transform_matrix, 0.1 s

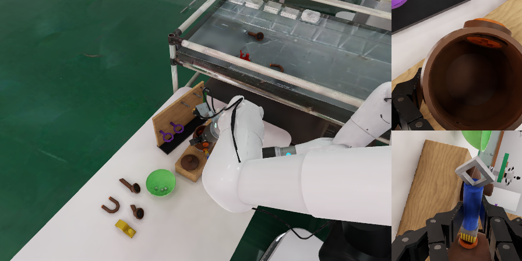R 413 75 84, 75 57 -33, 16 32 93, 16. L 509 16 84, 45 -19 -87, -41 -91 -1, 86. Camera 135 486 928, 40 -46 -79, -75 -66 0
right matrix: -0.638 0.161 0.753 0.413 0.756 0.318 0.572 0.075 -0.147 0.934 -0.325 0.084; gripper: 0.016
left matrix: 0.796 -0.406 0.449 0.509 -0.356 -0.914 -0.194 0.016 0.489 -0.006 -0.872 0.084; gripper: 0.086

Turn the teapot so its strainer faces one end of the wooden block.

right matrix: -0.638 0.172 0.750 0.402 0.757 0.315 0.572 0.082 -0.138 0.933 -0.332 0.081; gripper: 0.001
left matrix: 0.755 -0.492 0.433 0.512 -0.428 -0.870 -0.243 0.012 0.497 -0.002 -0.868 0.090; gripper: 0.081
